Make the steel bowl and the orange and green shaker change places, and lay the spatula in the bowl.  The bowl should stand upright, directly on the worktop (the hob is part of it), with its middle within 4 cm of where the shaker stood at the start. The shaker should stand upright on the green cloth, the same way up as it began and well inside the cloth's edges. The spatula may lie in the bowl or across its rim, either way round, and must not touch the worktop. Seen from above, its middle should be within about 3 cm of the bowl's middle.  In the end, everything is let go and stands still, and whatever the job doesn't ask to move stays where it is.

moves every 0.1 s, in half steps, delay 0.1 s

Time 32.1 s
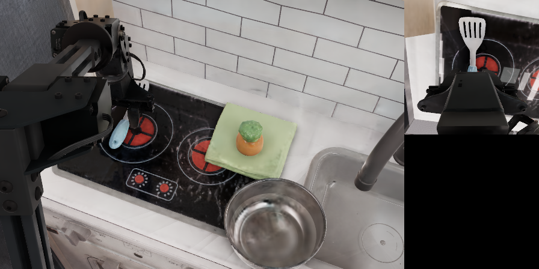C557 R473645351500600499402500522033

R499514494
R501522492
R501522492
R499524490
R499524490
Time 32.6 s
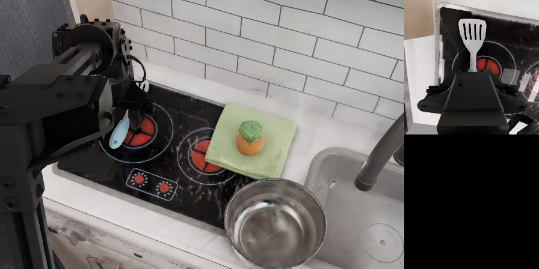C557 R473647352500600500402500522033

R499524492
R499524492
R499524492
R499522490
R499524490
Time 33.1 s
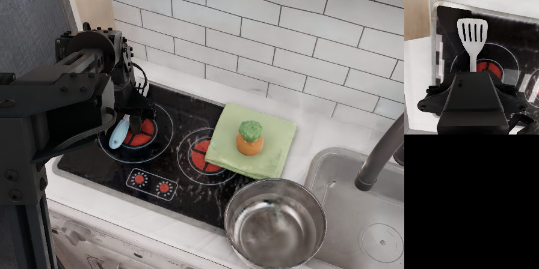C557 R473650352500600500402500522033

R500500500500500500500
R500500500
R500506496
R500506496
R500504496
R500504494
R500504496498500500467
R500502498500500500467
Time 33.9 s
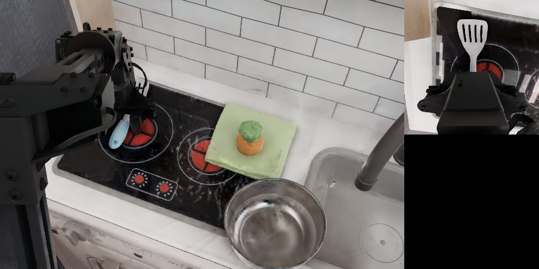C557 R473650352500600501402499522026

R500502496500500500482
R500502496500500500483
R500502498500500500483
R500502498500500500483
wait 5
R500478498
R502458496
R522442478498512504490
R543432463498522506490
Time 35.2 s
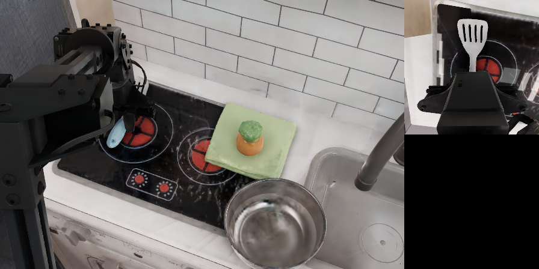C557 R473647351500600499402500522018

R563440441491546511490
R578452432489568517490
R574464432486574521490
R572468434484578521490
R569470438486578521490
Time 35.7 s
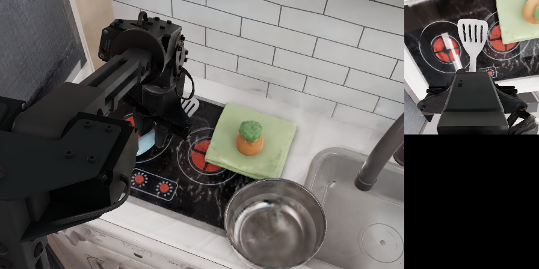C557 R487635336486599492422495563018

R567472439486578521490
R570470436486578521490
R574470432484578521490
R578478430486572519490
R578488426489564517490
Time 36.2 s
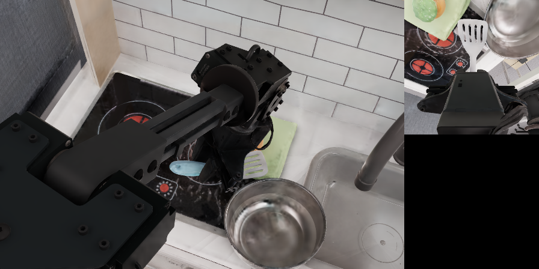C557 R503629320464593494478498597018

R559518441495542512490
R542544457500522506490
R520550480500508502490
R506550495
R500538498
